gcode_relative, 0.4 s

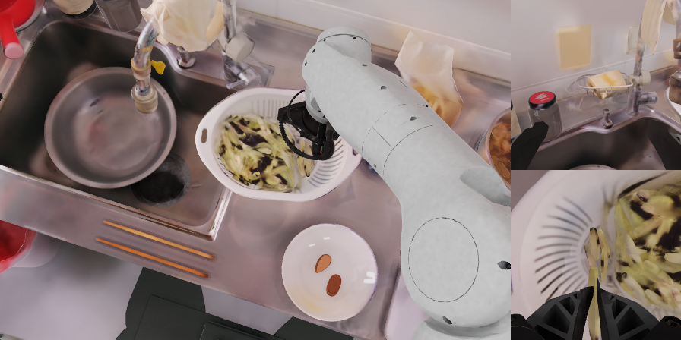R 486 -41 142, 0 0 -100, -19 98 0, 8. L 365 499 281, 83 -49 -26, -51 -86 -1, 82. Camera 173 -25 937, 27 9 -96, 31 -95 0

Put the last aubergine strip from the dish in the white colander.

T1 G91 G1 X-10.7 Y4.5 Z-50.3 A0.1 B1.3 C-7.2 S4.6
